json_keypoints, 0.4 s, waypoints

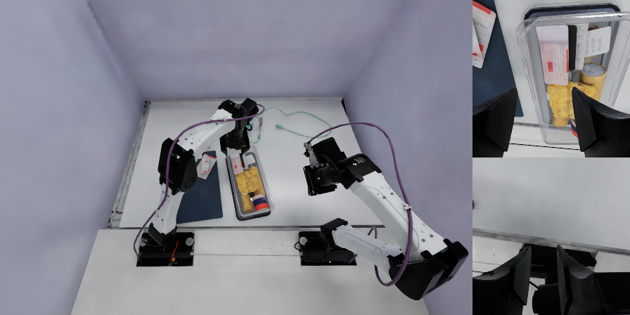R 154 -244 152, 29 6 -96, 21 -98 0, 29. L 339 47 127, 22 8 -97, 13 -99 -5, 61. Camera -114 37 846, 51 0 -86, 0 -100 0
{"right": {"points": [119.3, -251.1, 266.3, 148.8, -220.3, 151.5, 159.2, -268.0, 151.8]}, "left": {"points": [312.8, 37.8, 243.2, 344.7, 7.1, 124.5, 333.9, 87.4, 128.6]}}

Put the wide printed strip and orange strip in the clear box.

{"right": {"points": [119.5, -251.0, 266.4, 149.2, -220.5, 151.6, 159.4, -267.4, 151.8]}, "left": {"points": [311.5, 170.3, 220.9, 323.6, 106.8, 104.4, 359.7, 217.0, 105.8]}}
